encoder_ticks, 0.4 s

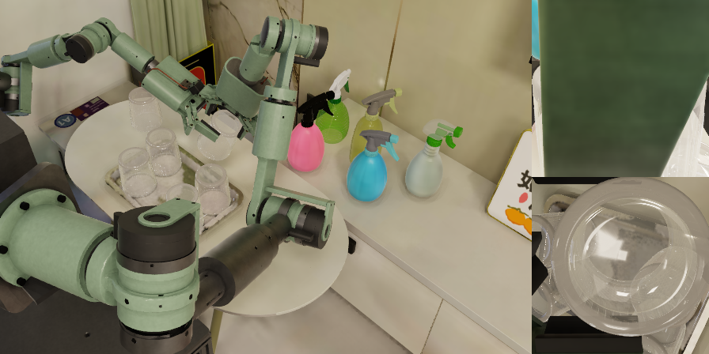R joints 157 -95 -88 -79 37 124 33, 473 -34 198, 6 44 -90, 23 -88 -42, 73. L joints 46 82 -50 -103 -49 54 3, 472 -40 193, 23 -87 -44, -97 -25 0, 69. Camera -176 -764 1044, 50 47 -72, 69 -73 0
3840,971,1045,1151,2474,3457,2418,73,2566,2984,1477,877,1488,2664,2081,69

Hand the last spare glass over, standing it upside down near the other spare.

3862,1007,1039,1058,2467,3502,2421,75,2568,2982,1474,874,1488,2662,2081,61
